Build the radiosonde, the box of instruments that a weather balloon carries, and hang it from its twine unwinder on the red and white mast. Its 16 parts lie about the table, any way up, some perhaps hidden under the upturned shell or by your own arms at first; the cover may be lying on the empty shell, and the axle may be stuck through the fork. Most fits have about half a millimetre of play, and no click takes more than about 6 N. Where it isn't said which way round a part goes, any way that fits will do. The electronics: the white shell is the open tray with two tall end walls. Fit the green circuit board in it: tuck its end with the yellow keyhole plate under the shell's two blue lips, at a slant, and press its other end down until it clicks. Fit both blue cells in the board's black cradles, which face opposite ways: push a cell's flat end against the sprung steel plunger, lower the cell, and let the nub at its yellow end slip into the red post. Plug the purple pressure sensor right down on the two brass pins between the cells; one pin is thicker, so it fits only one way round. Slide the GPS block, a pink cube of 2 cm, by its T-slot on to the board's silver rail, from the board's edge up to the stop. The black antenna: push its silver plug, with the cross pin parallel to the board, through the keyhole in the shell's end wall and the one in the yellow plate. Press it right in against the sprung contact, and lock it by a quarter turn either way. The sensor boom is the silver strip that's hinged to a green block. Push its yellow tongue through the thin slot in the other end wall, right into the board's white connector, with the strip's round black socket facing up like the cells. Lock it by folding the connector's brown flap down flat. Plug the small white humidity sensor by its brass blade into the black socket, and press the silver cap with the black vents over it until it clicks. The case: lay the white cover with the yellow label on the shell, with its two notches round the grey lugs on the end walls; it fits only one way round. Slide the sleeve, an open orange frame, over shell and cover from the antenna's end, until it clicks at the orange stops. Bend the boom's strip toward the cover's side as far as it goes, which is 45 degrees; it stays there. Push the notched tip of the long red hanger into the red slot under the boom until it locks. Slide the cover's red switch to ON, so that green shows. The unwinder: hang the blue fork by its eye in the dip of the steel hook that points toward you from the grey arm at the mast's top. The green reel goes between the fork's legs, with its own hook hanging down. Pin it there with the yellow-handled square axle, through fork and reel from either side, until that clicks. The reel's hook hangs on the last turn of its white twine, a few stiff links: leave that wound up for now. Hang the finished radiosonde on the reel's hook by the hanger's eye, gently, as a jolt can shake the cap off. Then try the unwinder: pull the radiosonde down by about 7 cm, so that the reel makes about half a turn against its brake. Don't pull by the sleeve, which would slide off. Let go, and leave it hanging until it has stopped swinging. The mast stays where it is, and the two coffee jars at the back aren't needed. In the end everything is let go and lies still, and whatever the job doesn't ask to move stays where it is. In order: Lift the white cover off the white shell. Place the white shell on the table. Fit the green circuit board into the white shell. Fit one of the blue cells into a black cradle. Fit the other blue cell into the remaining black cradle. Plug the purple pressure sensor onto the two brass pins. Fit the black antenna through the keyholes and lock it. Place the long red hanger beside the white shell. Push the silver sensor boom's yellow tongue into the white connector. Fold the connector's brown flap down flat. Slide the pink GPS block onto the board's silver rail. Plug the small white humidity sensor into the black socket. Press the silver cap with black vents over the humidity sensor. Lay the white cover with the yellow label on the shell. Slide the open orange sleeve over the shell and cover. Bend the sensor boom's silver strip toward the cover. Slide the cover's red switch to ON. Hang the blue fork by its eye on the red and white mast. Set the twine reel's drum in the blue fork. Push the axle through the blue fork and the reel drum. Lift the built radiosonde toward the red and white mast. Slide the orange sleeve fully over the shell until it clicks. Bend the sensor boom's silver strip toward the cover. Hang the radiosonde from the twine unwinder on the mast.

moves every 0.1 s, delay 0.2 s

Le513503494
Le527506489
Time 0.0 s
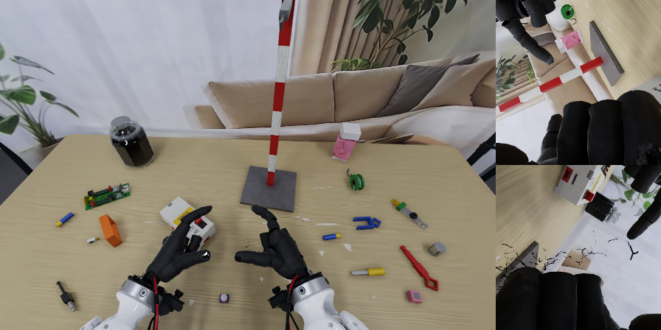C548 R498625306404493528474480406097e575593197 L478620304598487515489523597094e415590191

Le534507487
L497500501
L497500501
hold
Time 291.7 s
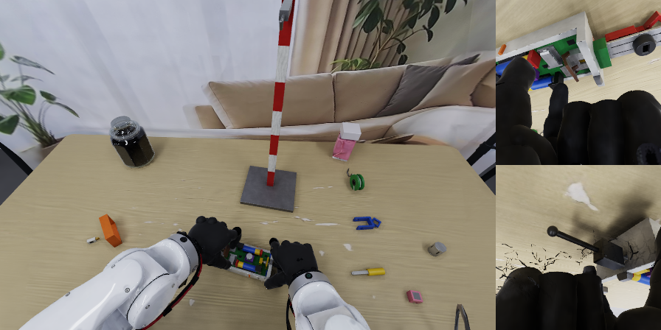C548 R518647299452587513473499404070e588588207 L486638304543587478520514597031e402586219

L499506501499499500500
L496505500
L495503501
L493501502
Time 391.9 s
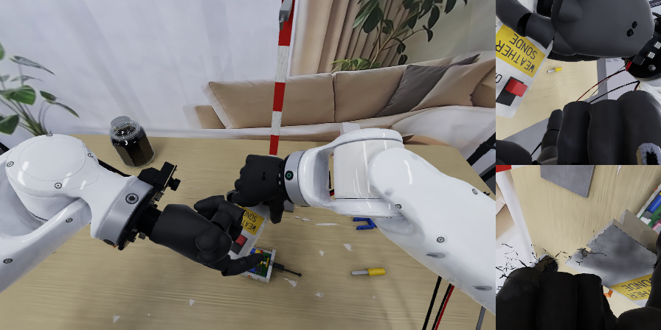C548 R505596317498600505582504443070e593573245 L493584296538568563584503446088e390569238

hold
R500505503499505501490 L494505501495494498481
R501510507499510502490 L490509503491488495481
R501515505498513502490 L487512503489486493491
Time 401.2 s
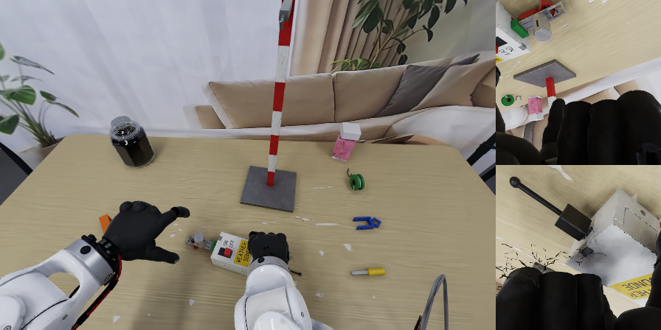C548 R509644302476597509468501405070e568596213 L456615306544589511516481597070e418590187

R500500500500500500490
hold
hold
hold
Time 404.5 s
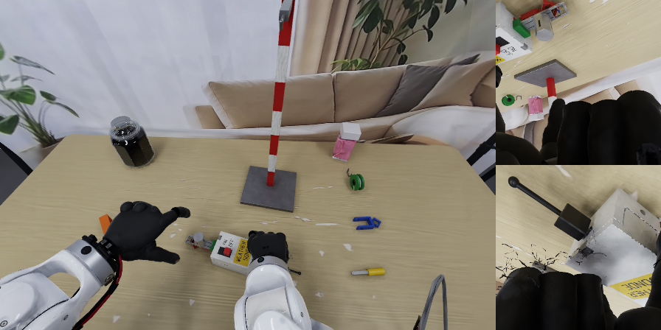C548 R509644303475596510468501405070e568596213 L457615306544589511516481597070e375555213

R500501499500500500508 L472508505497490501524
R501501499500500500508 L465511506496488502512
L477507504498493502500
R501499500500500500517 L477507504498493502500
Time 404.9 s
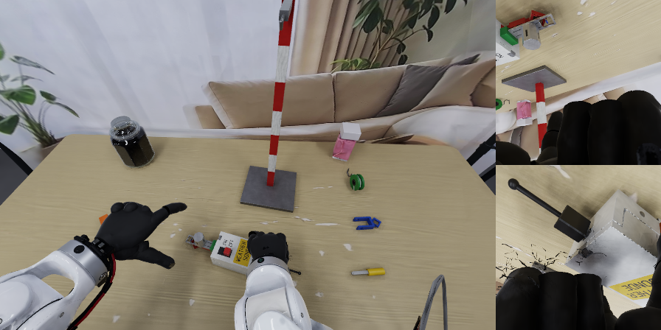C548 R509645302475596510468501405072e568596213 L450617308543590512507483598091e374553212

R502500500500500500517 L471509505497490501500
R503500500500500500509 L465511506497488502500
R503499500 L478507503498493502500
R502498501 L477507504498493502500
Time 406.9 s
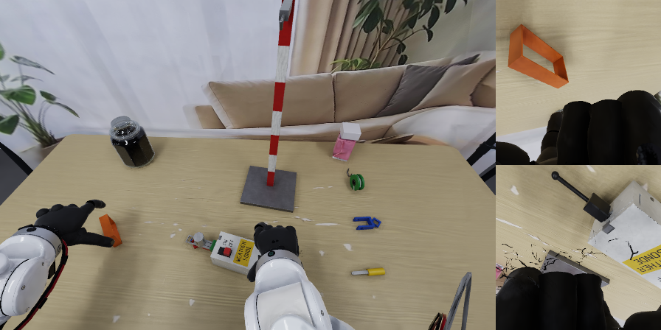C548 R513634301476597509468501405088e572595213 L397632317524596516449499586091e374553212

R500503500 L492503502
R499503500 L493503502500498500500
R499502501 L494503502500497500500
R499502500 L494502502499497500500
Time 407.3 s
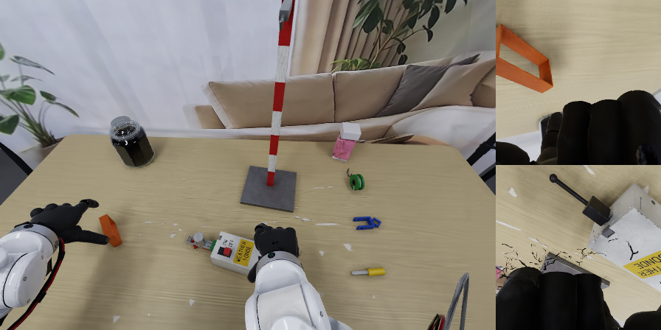C548 R513635301476597509468501405088e572595213 L393633318522596515445499584091e375554213

R499502500e496501496 L494502502
L497501501500499500500
hold
R500499502
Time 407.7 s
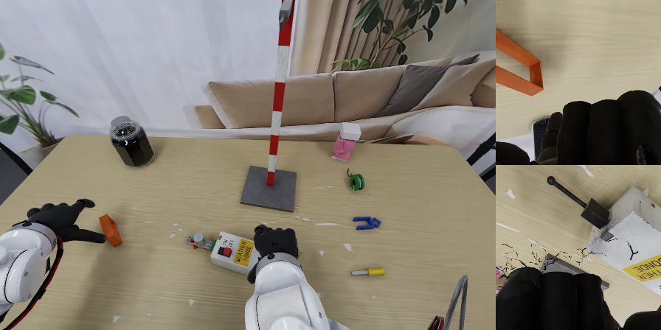C548 R513637301476597509468501405088e572595212 L390634319521597515442499582091e375555213

R499499502
R500499501
hold
hold
hold
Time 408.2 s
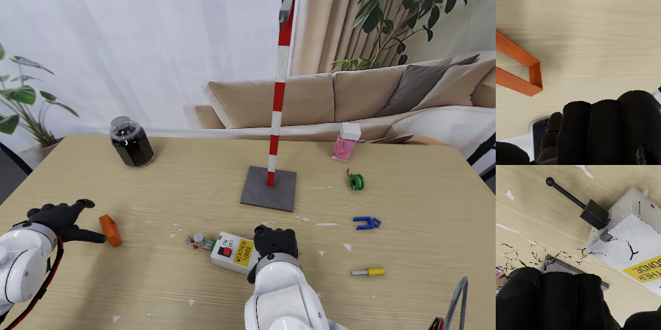C548 R513637301476597509468501405088e571595212 L390634319521597516442499581091e376556213

hold
L502510501
L505519502
L505521501
L503514501499499499500
L502511501
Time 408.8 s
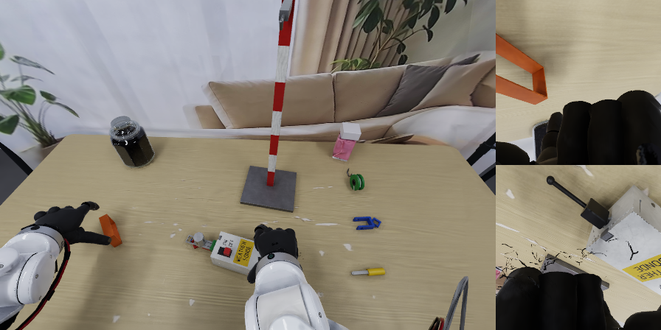C548 R513637301476597509468501405088e571595212 L392639319521596516442499581091e377559214

L502510501
L502510501
L501508501
L501506501
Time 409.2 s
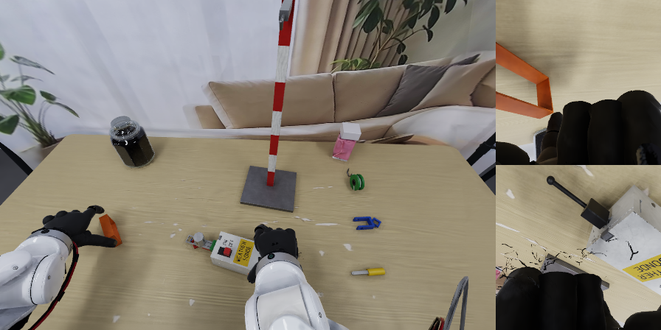C548 R513637301476597509468501405088e571595212 L393643320522596515441500581091e379563215

L502502502500501500488
L504499504500501500488
L505497505500500500495
L504499503500500500460
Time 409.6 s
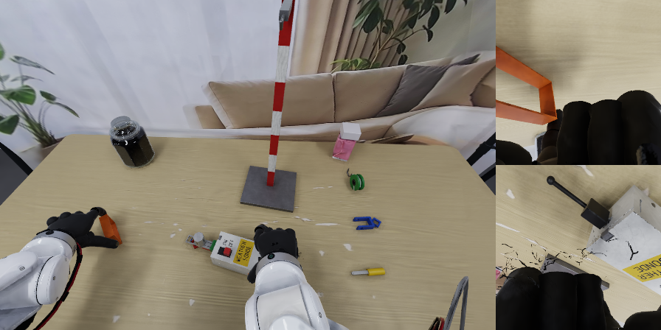C548 R513637301476597509468501405088e571595212 L394645320522596515441500581085e380564215

L502499501500500500460
L500500500500500500460
L500500500500500501460
L500500500500500501460
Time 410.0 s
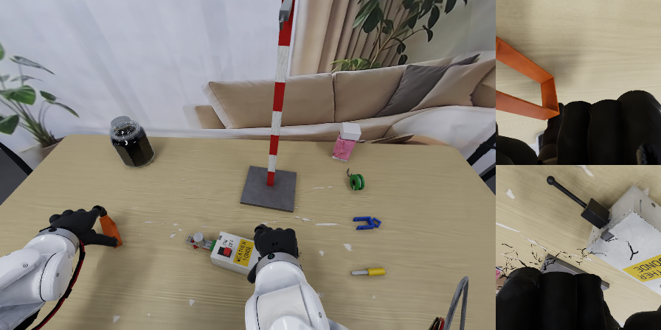C548 R513637301476597509468501405088e571595212 L395644321522596516441500581079e381565216

hold
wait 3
R500495501499499503505 L500486500
R500490502499499506505 L500472500
R501487503499499507500 L508466500502500494490
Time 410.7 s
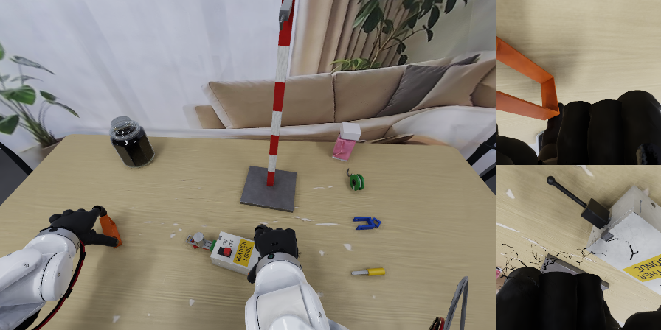C548 R513637301475596509469500405089e572595212 L395644321522596515441500581079e380564216

R501488502498499508500 L519470497504500488490
R501492502499500505500 L514483497503500492490
R502492502500500504500 L517491497503500490490
R500491501499499506500 L525492496504500484490
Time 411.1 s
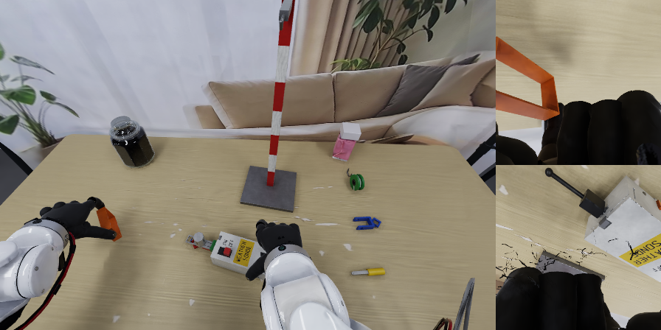C548 R513632302465594506470495405092e574594211 L400633321531593518441504581079e377559213

R501488503499499507500 L531491494504500482490
R502488503498499507500 L531492494504499482490
R502488503498498507500 L532491494505499481490
R502488503499499507500 L531491494505499481490
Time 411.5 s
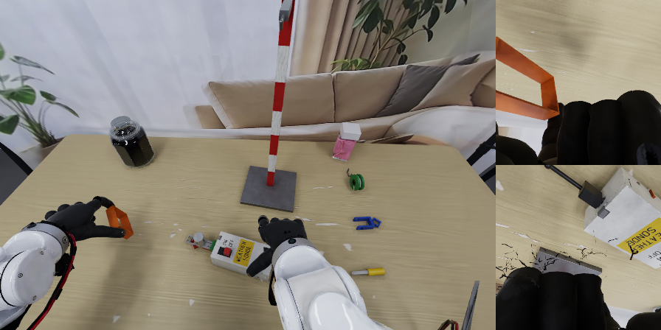C548 R513629302457590504472491404092e576594211 L410629319550583523443513581079e377559209

R502488503499499507500 L530492494505499482490
R501488502498499508500 L531492494505500482490
R502487503499499507500 L531492494504500481490
R502488503499499507500 L531492494504499481490
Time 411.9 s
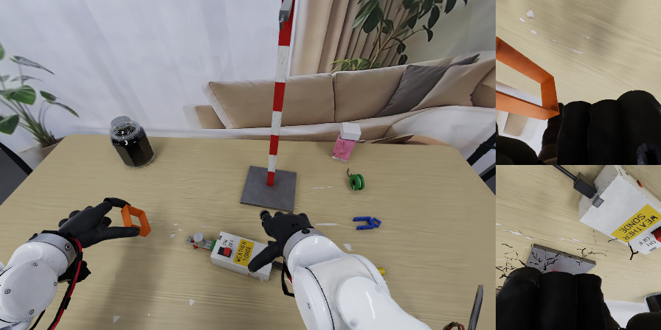C548 R513624303448585500476485404092e578593210 L423626317570565528447522582079e380563204

R501488502498499507500 L531491495505499481490
R502488503498499507500 L531491494505499481490
R502488503499499507500 L530492494505499481490
R503489503499499507500 L531492494504499481490
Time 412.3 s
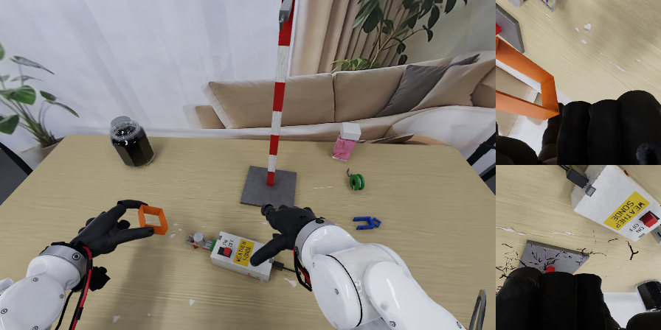C548 R513619304439579497480481404092e579593209 L437622314585542532454530583079e385569198

R502489502498499508500 L531494494504499482490
R502488503498499507500 L531494494504499482490
R502488503499499507500 L531494494504499481490
R501488503499499507500 L531494494504499481490
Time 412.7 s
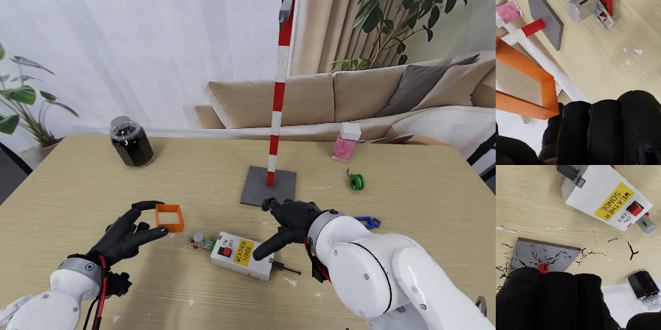C548 R513615304431572494484476404092e580592209 L450618312592515535462536585078e392576194

R501488503498499507500 L531494494504499481490
R500488502498499508500 L532493495504499481490
R501488503498499508500 L532493495504499481490
R502489503498499507500 L532493495504499481490
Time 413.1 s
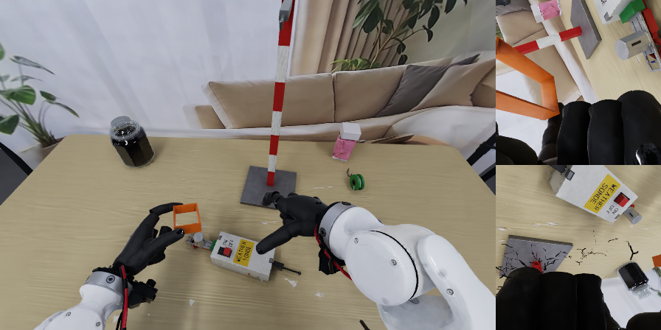C548 R513610305424564490489473404092e580592209 L463615310593487536472540587078e401583192

R502490503498499507500 L531494495504499481490
R501488504499499507500 L531494495504499481490
R501489504498499507500 L532494495504499481490
R501489503498499507500 L532493496504499481490
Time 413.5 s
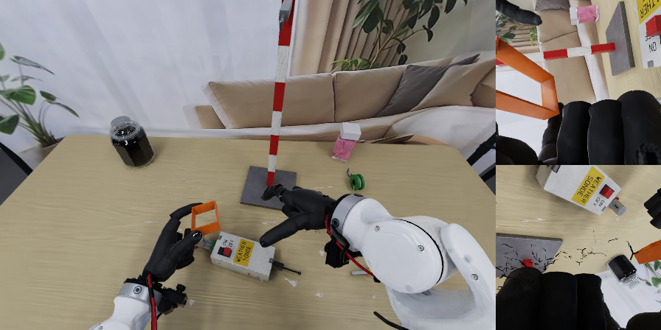C548 R513605306418555487494470405092e579593209 L476611308585460535482540590078e412589191

R502489503498499507500 L529494496504499483490
R501491503499499506500 L525496496503499486490
R501493503499500504500 L520497497502499489490
R500496501 L511499499501500494490
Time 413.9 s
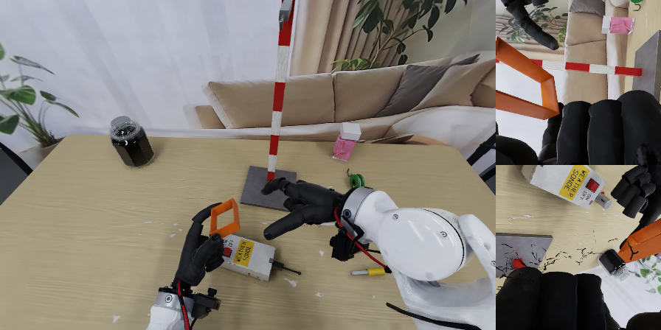C548 R513601306413547485499467406092e578593210 L487608306573440533490538592078e422593192

R500496501499500502500 L508499499501500495490
R500496501499499503500 L509498499501500494490
R500496502 L511498499501500494490
R500497501499500502500 L508499499501499495490
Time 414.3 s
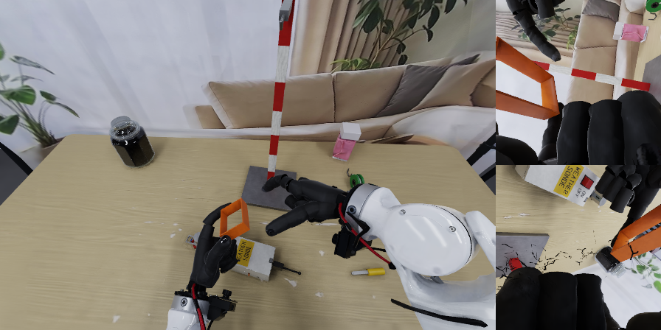C548 R514599307411543484501466406092e578593211 L493607305565431531495537593078e429595193

R500497501 L507499499501499496490
R500498501499500502500 L506500499501500496490
R500497501 L506499500501500496490
R500497501500499502500 L506499500501500496490
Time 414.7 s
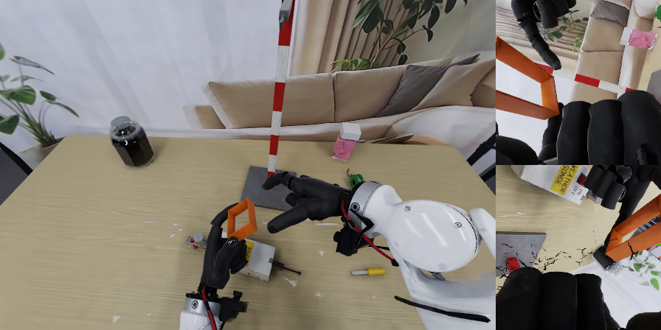C548 R514598307410541483502466406092e577593211 L497606304560426531497536593078e433596194

L503500500
hold
hold
hold
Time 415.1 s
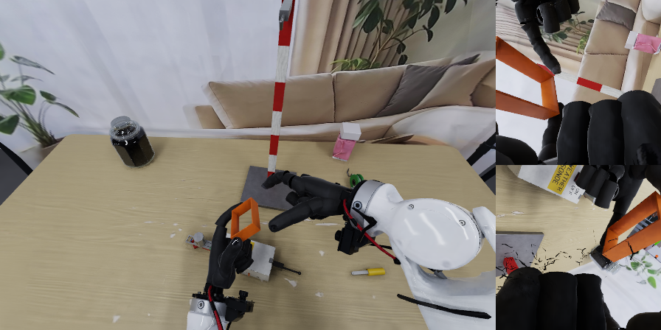C548 R514597307410539483503466406092e577593211 L499606304557423529498535594078e435596195

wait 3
R491506497499501501500
R485511495
R482513492
R488509494
R490508495498500501500
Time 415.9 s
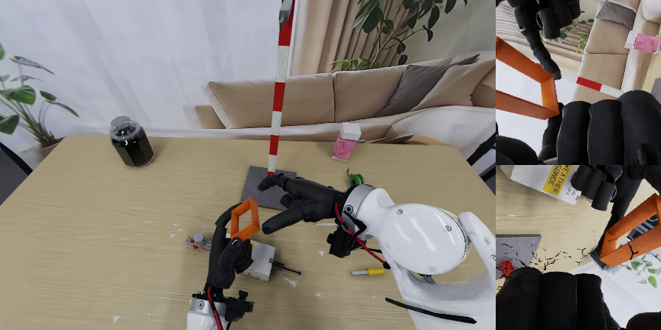C548 R511599307409538483502465406092e575594210 L499606304556423530498535594078e435596195

R492507496
R492507496
R493506497
R494505497
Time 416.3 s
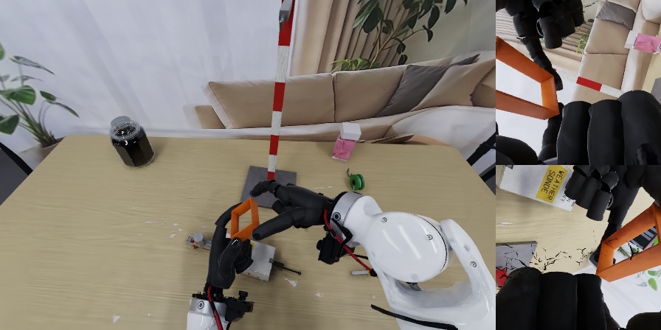C548 R507602305409537483503464407092e573595209 L499606304556423530498535594078e435596195

R495500499500500500487
R494496501500500500487
R496496501500500500460
R498498500500500500460
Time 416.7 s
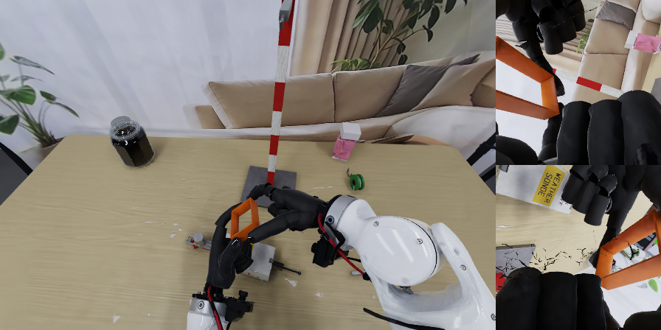C548 R505603305409537483502464407085e573595208 L499606304556423530498535594078e435596195

R499499499500500500460
R499499499500500500460
R499500499500500500460
hold
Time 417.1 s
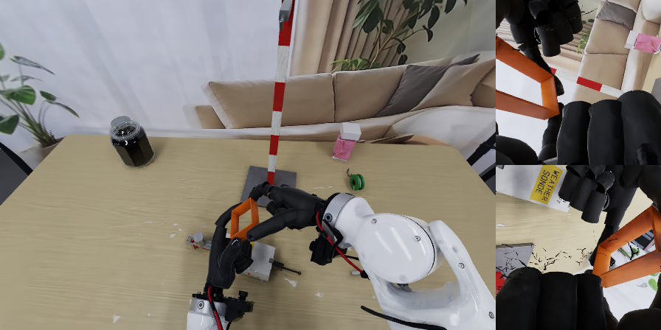C548 R504602305409537483502464407078e572595209 L499606304556423529498535594078e435596195

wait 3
L501500500500500500520
L501500499500500500520
L504502499500500500516
L506503499
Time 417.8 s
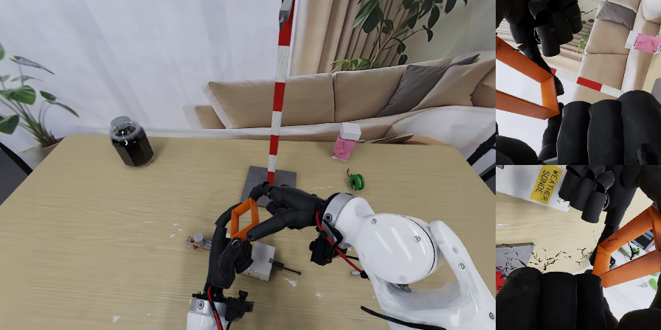C548 R504602305409537483502464407078e572595209 L499606304556423529498535594084e435596195

L499507497
L491510495
L491510496
L491508497
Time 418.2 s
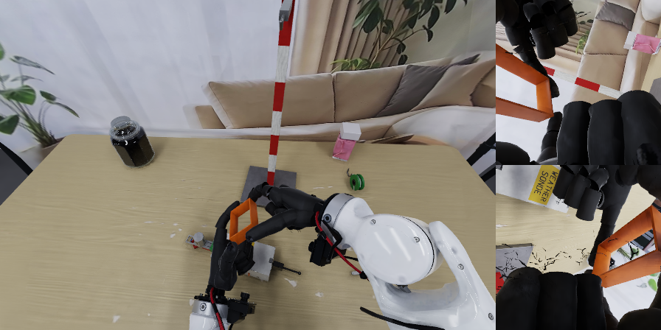C548 R504602305409537483502464407078e572595209 L499608303556423529498534594091e436597196

L492507497
L491507497
L493506497
L493505497
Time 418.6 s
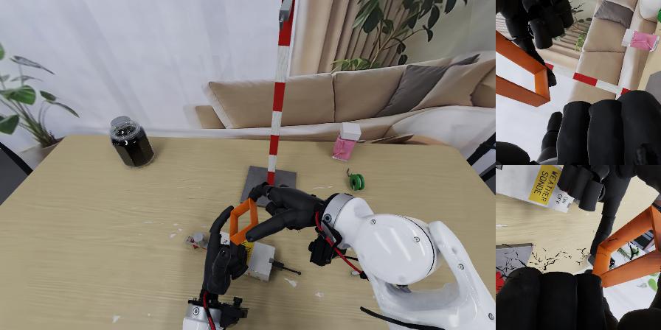C548 R504602305409537483502464407078e572595209 L496611302556423529499534594091e434596195

L494506497
L494506497
L495505498
L497502499
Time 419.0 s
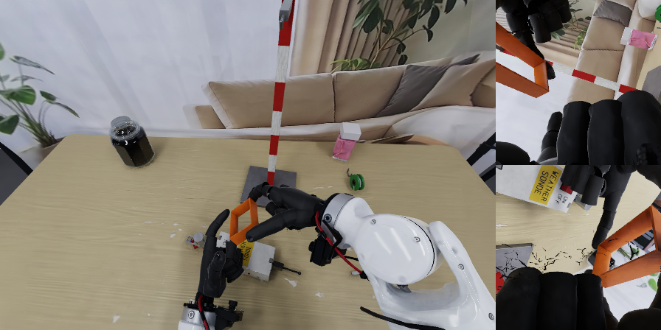C548 R504602305409537483502464407078e572595209 L494612301556423529498534594091e432596195

Le503499496
Le503499496
hold
hold
